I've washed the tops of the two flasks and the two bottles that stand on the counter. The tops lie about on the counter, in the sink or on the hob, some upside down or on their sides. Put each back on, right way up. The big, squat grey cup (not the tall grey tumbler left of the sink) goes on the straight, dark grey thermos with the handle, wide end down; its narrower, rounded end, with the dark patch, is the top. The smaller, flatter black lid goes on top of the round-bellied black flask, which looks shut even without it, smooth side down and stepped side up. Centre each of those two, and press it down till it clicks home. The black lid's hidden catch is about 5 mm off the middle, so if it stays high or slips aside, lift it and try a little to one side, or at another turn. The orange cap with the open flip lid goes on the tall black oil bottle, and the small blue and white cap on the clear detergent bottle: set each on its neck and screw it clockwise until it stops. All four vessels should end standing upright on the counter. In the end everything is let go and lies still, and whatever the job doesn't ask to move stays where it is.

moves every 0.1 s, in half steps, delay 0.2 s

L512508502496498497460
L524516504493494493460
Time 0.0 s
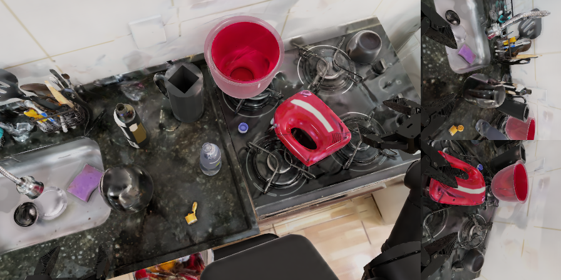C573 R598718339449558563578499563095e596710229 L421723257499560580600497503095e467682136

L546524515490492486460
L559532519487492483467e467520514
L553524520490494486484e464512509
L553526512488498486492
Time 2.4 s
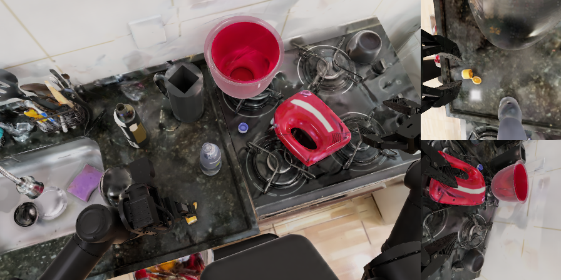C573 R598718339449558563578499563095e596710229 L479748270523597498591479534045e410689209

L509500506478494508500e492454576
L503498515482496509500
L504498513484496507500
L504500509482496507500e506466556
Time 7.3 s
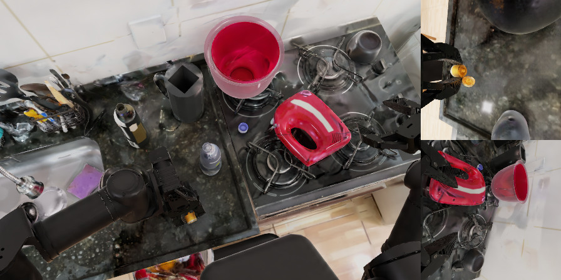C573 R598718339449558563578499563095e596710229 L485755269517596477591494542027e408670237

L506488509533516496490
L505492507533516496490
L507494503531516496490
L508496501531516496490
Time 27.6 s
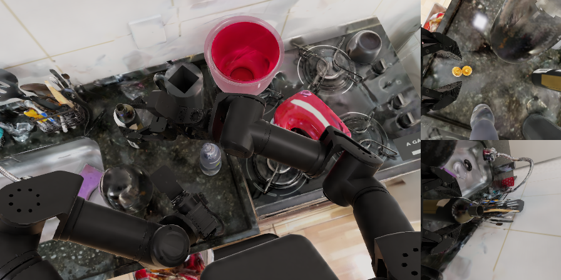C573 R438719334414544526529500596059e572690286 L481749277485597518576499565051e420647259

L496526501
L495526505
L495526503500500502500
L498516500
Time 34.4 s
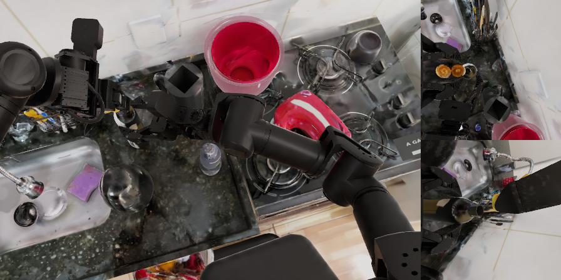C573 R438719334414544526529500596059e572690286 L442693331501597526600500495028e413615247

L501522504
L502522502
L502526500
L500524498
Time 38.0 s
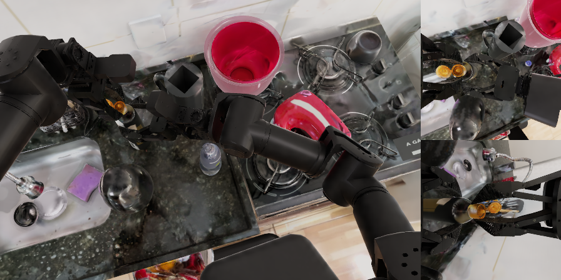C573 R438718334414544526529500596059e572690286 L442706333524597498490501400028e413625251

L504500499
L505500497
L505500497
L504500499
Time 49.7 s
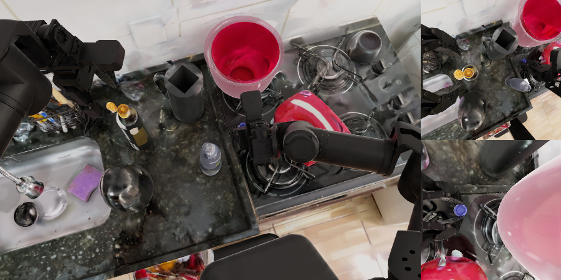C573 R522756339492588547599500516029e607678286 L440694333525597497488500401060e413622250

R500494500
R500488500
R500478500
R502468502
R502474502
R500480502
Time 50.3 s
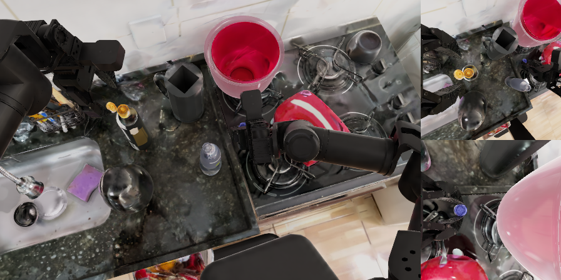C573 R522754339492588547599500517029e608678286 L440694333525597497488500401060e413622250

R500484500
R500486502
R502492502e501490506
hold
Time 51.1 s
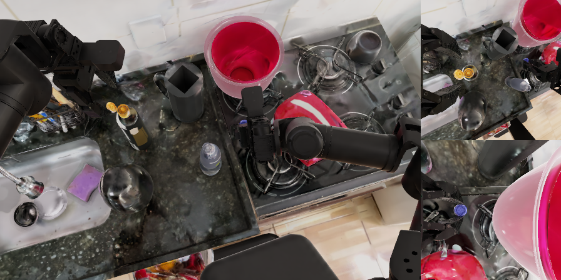C573 R522750339492588547599500516029e608676287 L440694333525597497488500401060e413622250

hold
R494500499498500502490e498500502
R481500494492498511490e498504498
R463498491484498521490e501510494
R450496484476498530490e502514488
R437484480472498542490e505518485
R426464480468498553490e508520479
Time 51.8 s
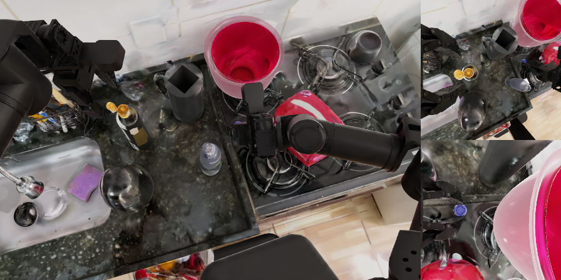C573 R516749337481590539598513518029e609676286 L440694333525597497488500401060e413622250

R424438484466500563490e511522476
R430404495466504571490e511524472
R442372505467506579490e514524470
R465342522470508584490e514524468
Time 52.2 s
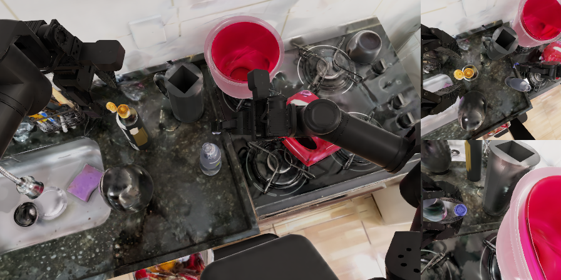C573 R500737333444581518583555512029e610680282 L440694333525597497488500401060e413622250

R497320540476510585490e516522466
R529306552482514586490e516520466
R565308557484516583490e519518465
R591320556490516577490e516516466
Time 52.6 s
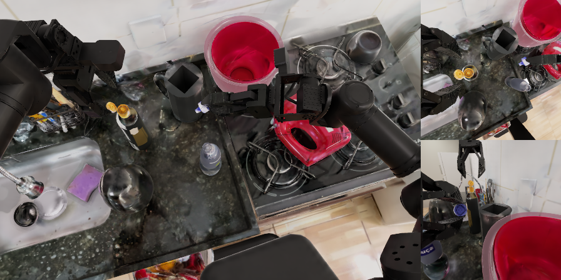C573 R493701337407534509534594495029e613684276 L440694333525597497488500401060e413622250

R606342553495516568490e514512470
R606372542498514555490e513510474
R590410529498512540490e510508479
R558450517498508524490e507506485
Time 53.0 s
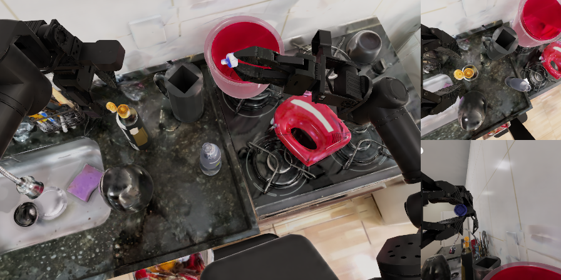C573 R511663347403482518480597490029e616686271 L440694333525597497488500401060e413622250

R523488506499502508490e501504492
R506502501
R500504502
hold
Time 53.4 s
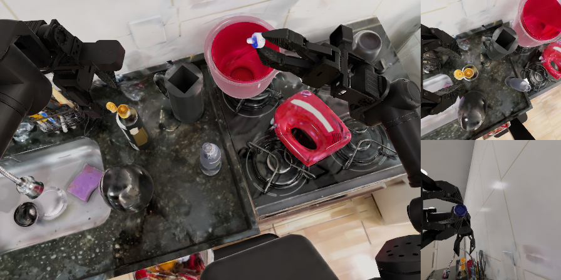C573 R521653350408468522466593490029e618687269 L440694333525597497488500401060e413622250

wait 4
L512492502501498494493
L526484503502496490493
L550466507502492478494
L571454511502490470500
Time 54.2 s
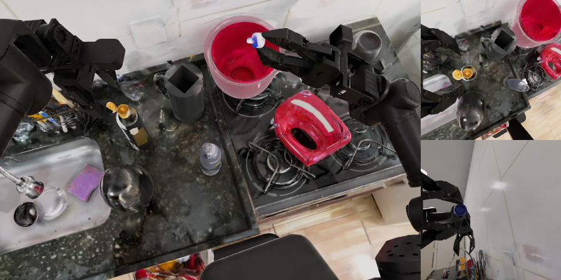C573 R521654350408468522466593490029e617687269 L442693334528596498489501401057e413621250

L580448517504488466500
L586448518505488464500
L579454513502490466500e494522501
L567462511501492472500e495526503
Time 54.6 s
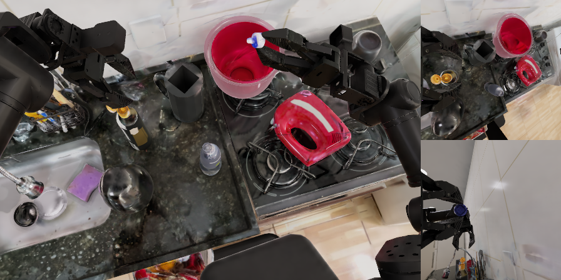C573 R521654350408468522466593490029e617687269 L457683337547588503498504400054e413622250

L561468509501494474500
L561466509503494474500
L561466511503492474500
L559468509501492476500
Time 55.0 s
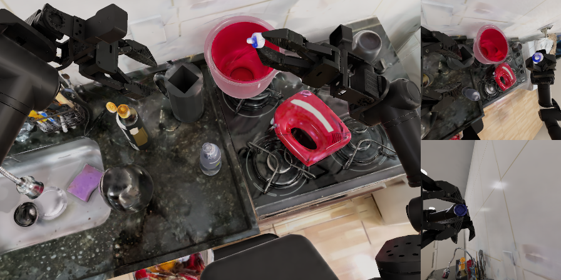C573 R521654350408468522466593490029e617687269 L472674340566575508505506400054e412625250

L571460511501490472500
L587452514502490466500
L592446511501490464500e499538506
L592448511501488464500e499544508
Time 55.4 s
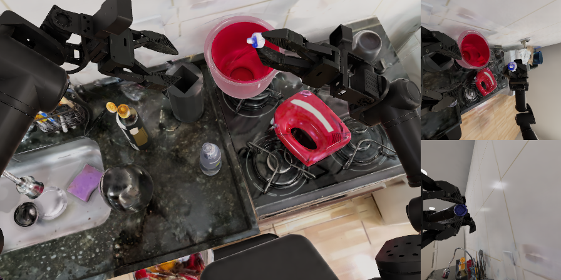C573 R521654350408468522466593490029e617687269 L487665343579559515514506401054e412628251

L592444507503486464500
L587448504502486466500
L563462500501492476500
L541478500499494486500
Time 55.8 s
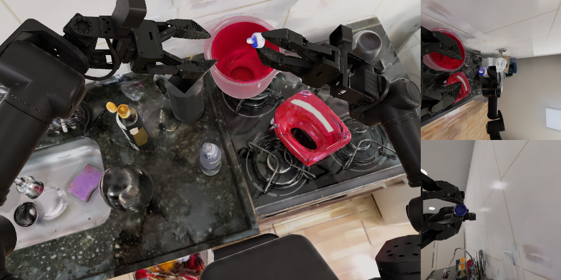C573 R521654350408468522466593490029e617687269 L503654346589540524525503403054e412634252

L520490500499496494500
L509498496
hold
hold
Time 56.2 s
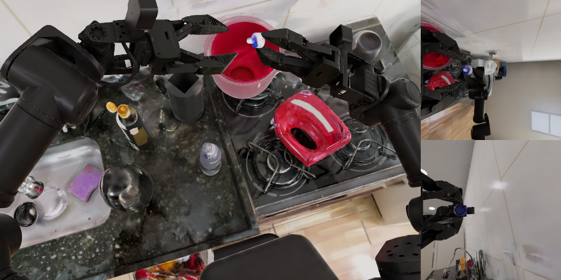C573 R521654350408468522466593490029e617687269 L510650346591532527529501404054e413636253

hold
L506504503
L513506507
L528512511
L534514515
L525514509
L519514508
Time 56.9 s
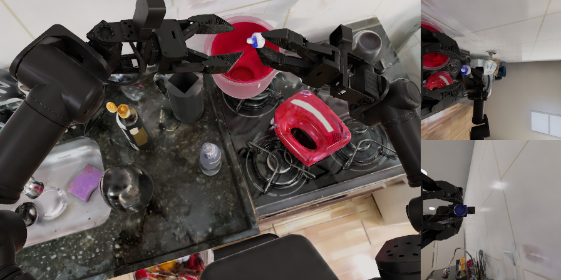C573 R521654350408468522466593490029e617687269 L514651347591531527529501404054e414637254

L517512509
L521512508
L515510507
L513510507
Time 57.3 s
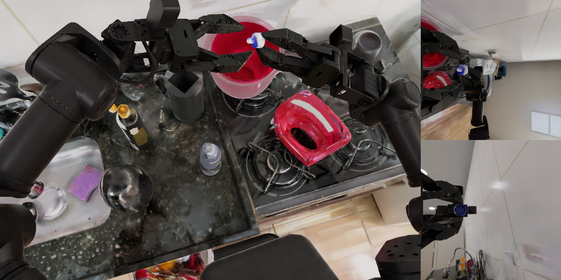C573 R521654350408468522466593490029e617687269 L519652349591531527529501404054e417637257

L509510506
L509510506
L507508505
L507508503
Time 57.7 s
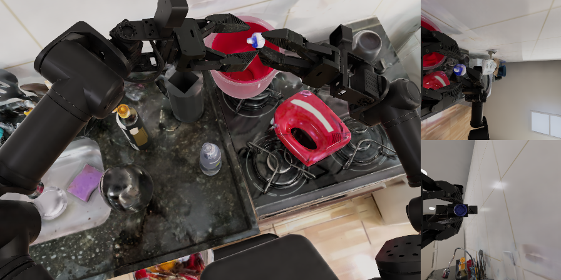C573 R521654350408468522466593490029e617687269 L521653349591531527528501404054e418638258

L507508503
L506508503e507512505
L502506502e506512503
hold
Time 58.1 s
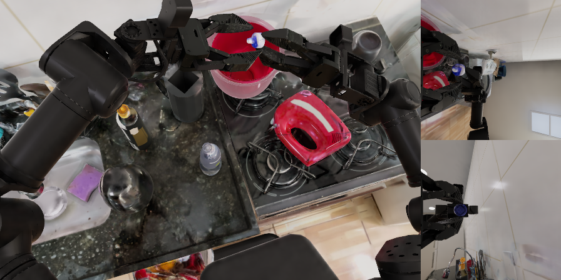C573 R521654350408468522466593490029e617687269 L523654350591531527529501404054e419638259

hold
hold
hold
L500500502500500500460
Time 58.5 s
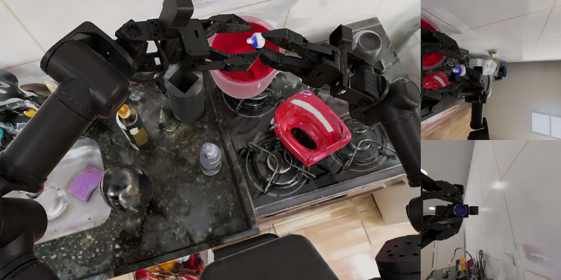C573 R521654350408468522466593490029e617687269 L523655350591531527529500404054e420640259

L499500504500500500460
L499500504500500500460
L500500502500502500472
L500500500500500500472
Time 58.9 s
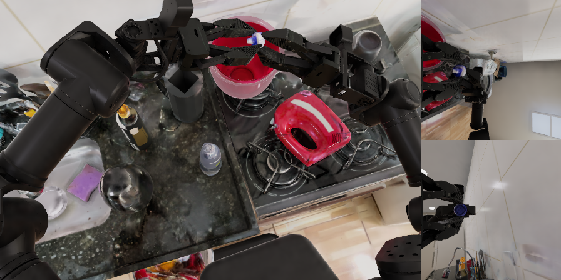C573 R521654350408469522466593490029e617687269 L523655350591531527529501404029e420640259

L500500500500500500472
hold
hold
hold
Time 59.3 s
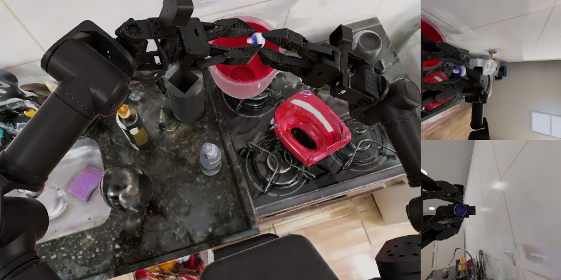C573 R521654350408469522466593490029e617687269 L523655351591532527528500404029e420640260

R500500500500500500540
R500500500500500500540
R500500500500500500540
R500500500500500500533
R500500500500500500519
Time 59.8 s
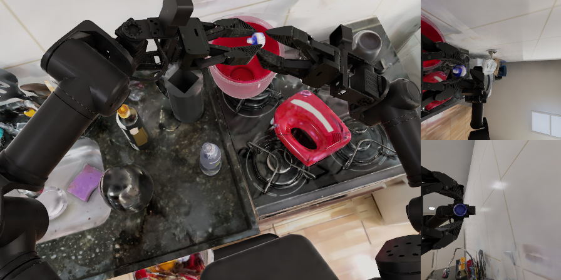C573 R521654350408469522466593490063e617687269 L523655350591531527528500404029e420640260

R500500500500500500511
hold
hold
hold
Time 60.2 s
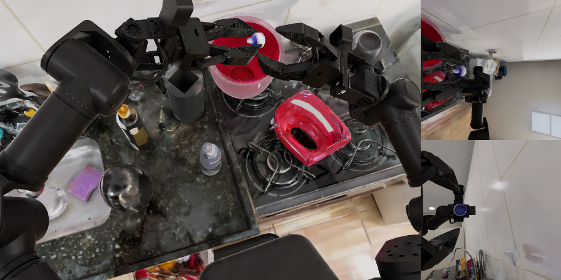C573 R521654350408469522466593490083e617687269 L523655350591531527528500404029e420640259

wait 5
L492498499
L483496495
L470502486500502510490
L466510477499504518490
L469524472497506528490
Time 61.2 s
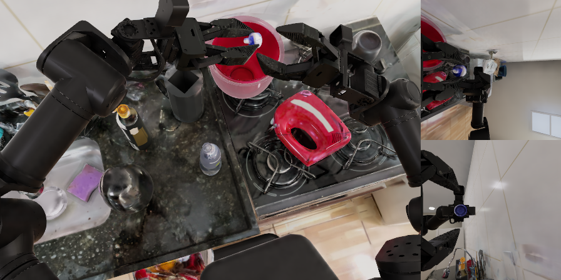C573 R521654350408469522466593490083e617687269 L520655350591533526528500404029e419639259

L472540466496508534490
L476546463497510538490
L475546461497510538490
L475548459497510538490e506474499
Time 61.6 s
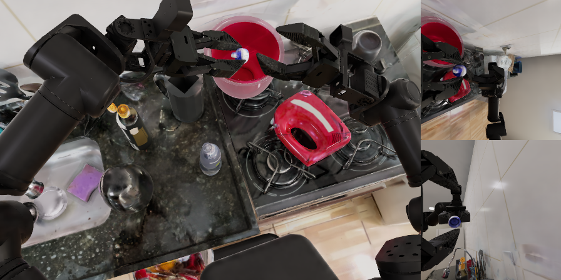C573 R521654350408469522466593490083e617687269 L514661344583551521523502403029e418632257

L476548457497510538490e508476501
L478548453495510536490
L476548455497510538490
L474552454497510538490
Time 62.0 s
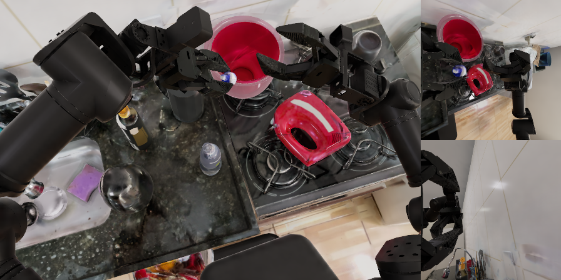C573 R521654350408469522466593490083e617687269 L507673334566574513515505401029e419625257

L474552452497512538490
L485532471498508524490
L486532469498506524490
L475544461496506532490
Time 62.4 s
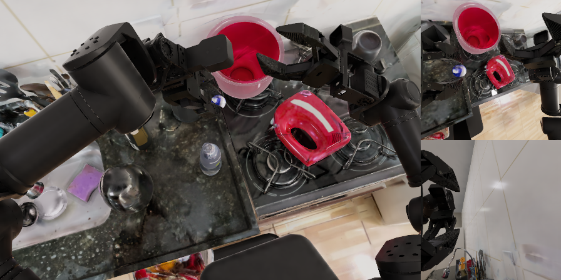C573 R521654350408469522466593490083e617687269 L503682326547588507507504400029e422620257

L488532467498508522490e513494507
L487530471498508522490e515496509
L482536468497506526490
L488536467498506524490
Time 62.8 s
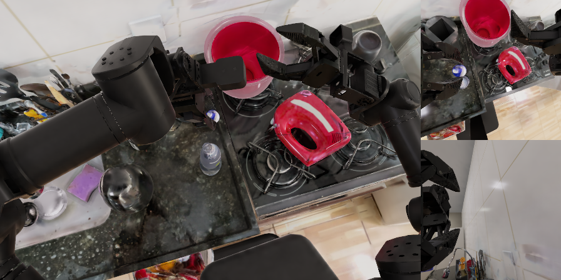C573 R521654350408469522466593490083e617687269 L499688321533594505504504400029e424617258

L488528475498506520490
L488524479499506518490
L492520480499504514490
L493516484500504512490
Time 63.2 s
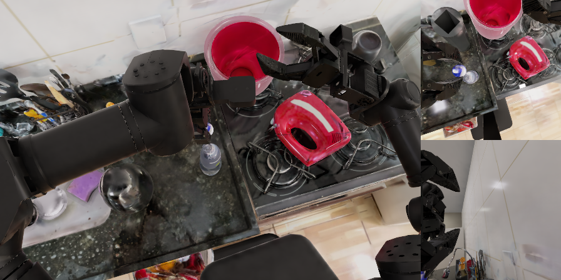C573 R521654350408469522466593490083e617687269 L496695315518598502500502400029e428615260

L494514487498504510490
L496510491499502508490
L495508493501502506490
L497508493501502506490
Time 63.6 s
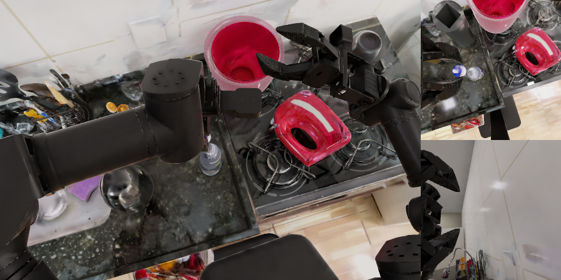C573 R521654350408469522466593490083e617687269 L494698312511599500498501400029e431614261

L497508493499502506490
L497508493499502506490
L497508495501502506490e503508505
L499506496e501510504
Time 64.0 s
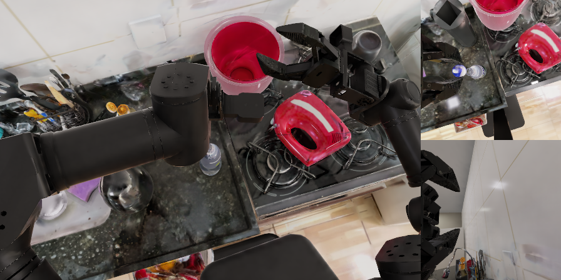C573 R521654350408469522466593490083e617687269 L493699311507600500497500400029e432614262

L505504495
L504500499
hold
hold
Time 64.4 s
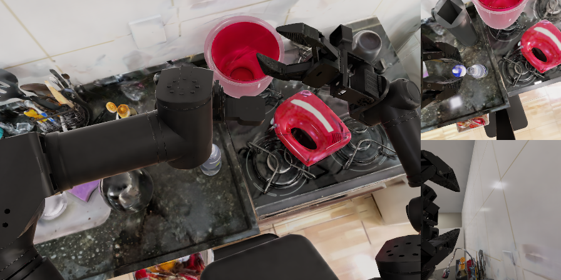C573 R521654350408469522466593490083e617687269 L493700310504600500497500400029e432614262

R498504498e503500496
R491514494501500494500e505500497
R478532488505500485500e507496495
R469550482508500477500e511494496
R464564475511500472500e515490495
R463576471515500466500e518488493
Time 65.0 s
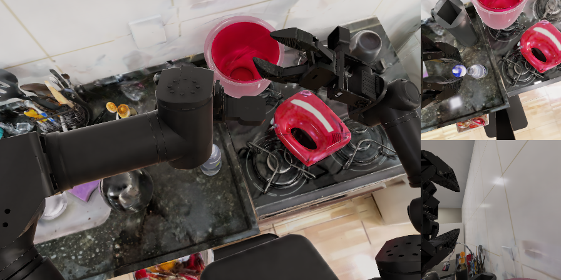C573 R517660348405477521475597494083e619686268 L493700311504600500496500400029e433614262

R464588467519498463500e520484494
R468598463522496459500e521482496
R474602463524496458500e523480494
R483602462530496457500e526478491
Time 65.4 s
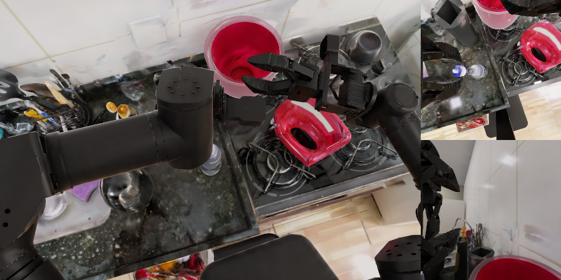C573 R509677342402500519501600507083e622684267 L493700310504600500496500400029e433614262

R489604461535496456500e526478491
R497598463537494456500e526476491
R503590462538490458500e526474493
R507578463542488463500e526472493
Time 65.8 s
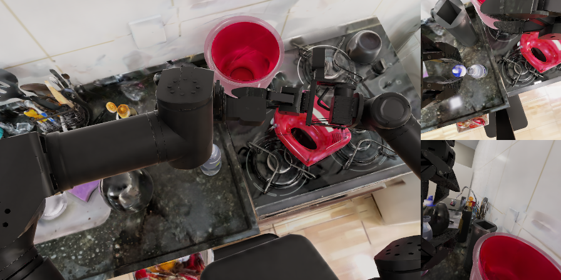C573 R507699336406526520532589532083e627679266 L493700310504600500496500400029e433614262

R509568463543488465500e526472491
R510556459543484467500e524472490
R506544456544482472500e522470492
R504530458543480476500e522470492
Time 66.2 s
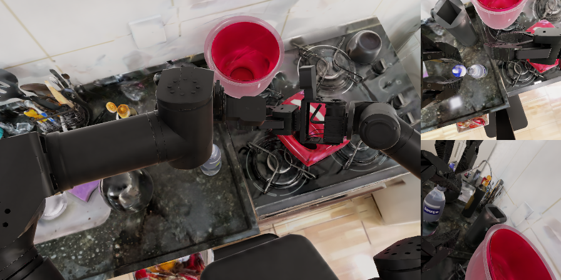C573 R508711331412541524547567557083e631675265 L493700310504600500496500400029e433614262

R501522451541478479500e520470494
R499510453540478483500e518472493
R495506448537478487500e518472493
R492500448533478488500e515474495
